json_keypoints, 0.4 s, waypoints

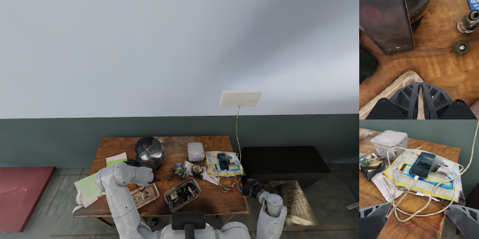R 354 -412 180, 74 30 -60, 38 -93 0, 79. L 421 223 106, 30 -7 -95, -23 -97 0, 2. Camera -71 31 1301, 68 -1 -74, -2 -100 0
{"right": {"points": [265.1, -448.0, 251.5, 335.5, -366.0, 179.7, 372.6, -457.5, 179.4]}, "left": {"points": [385.3, 231.4, 220.0, 418.9, 212.0, 105.9, 423.8, 233.1, 105.8]}}

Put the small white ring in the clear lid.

{"left": {"points": [348.6, 241.9, 206.9, 377.1, 216.0, 92.8, 386.5, 233.7, 92.9]}}
